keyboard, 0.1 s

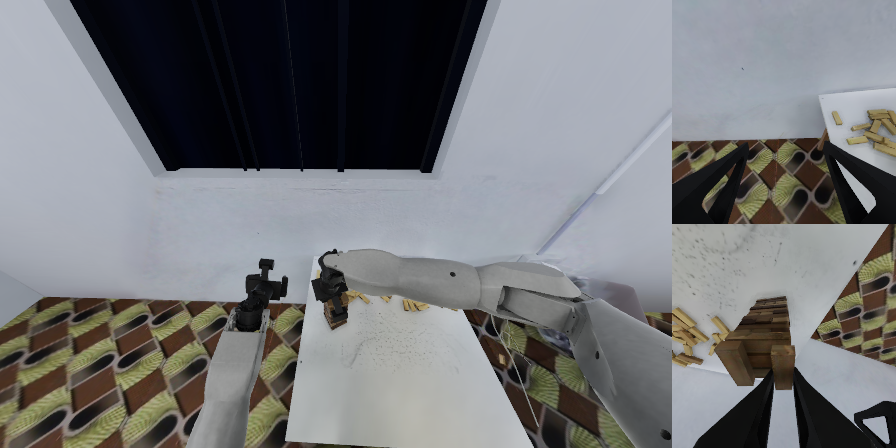R -26 594 364, -7 98 20, -94 0 -34, 21. L -237 582 430, -7 46 89, 99 15 0, 89. Base. Camera 769, 0 61 79, 100 0 0

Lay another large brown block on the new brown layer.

R> f1 x21
